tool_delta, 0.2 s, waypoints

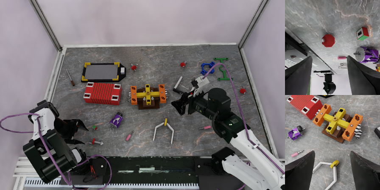R 133 742 407, -64 31 70, 77 28 57, 60. L -302 886 298, 28 96 -1, 15 -3 99, 58. Camera 956, -3 86 50, 100 3 0

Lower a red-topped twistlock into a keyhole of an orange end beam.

R500500500500500500501 L494495501502498498500
